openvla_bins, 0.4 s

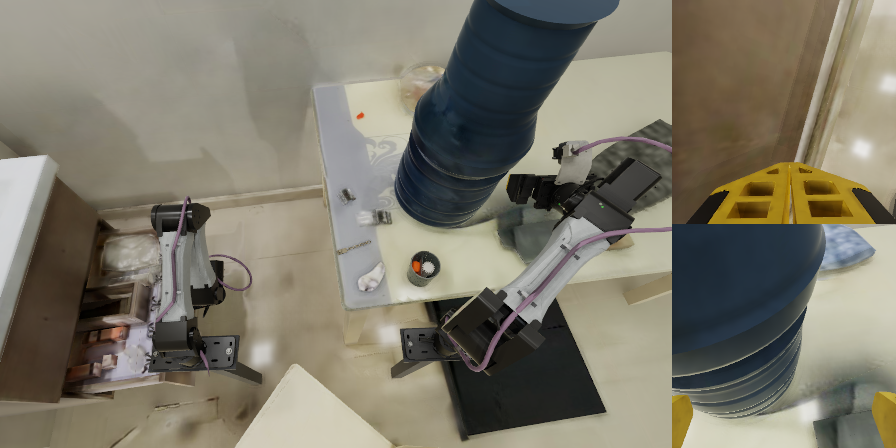R 429 -96 726, -3 -49 87, 100 -2 2, 94. L -466 242 1128, -65 20 73, 74 -8 67, 0. Camera 1286, 0 -48 -88

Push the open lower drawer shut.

128 128 128 128 128 128 255 127 128 128 129 127 128 0
